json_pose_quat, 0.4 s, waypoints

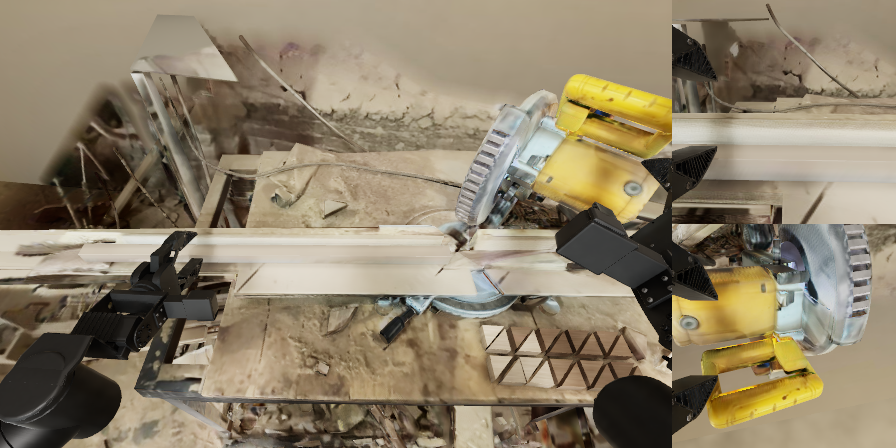R 585 -153 455, 97 15 -20, 23 -24 94, 69. L 354 503 186, 85 33 -40, -36 -18 -92, 61. Camera 131 48 749, 57 29 -77, 45 -89 0
{"right": {"position": [0.585, -0.153, 0.455], "rotation": [0.341, 0.580, 0.513, 0.533], "gripper": 0.069}, "left": {"position": [0.354, 0.503, 0.186], "rotation": [0.445, -0.700, 0.460, -0.319], "gripper": 0.061}}

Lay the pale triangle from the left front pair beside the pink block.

{"right": {"position": [0.537, -0.162, 0.377], "rotation": [0.258, 0.662, 0.459, 0.532], "gripper": 0.070}, "left": {"gripper": 0.062}}
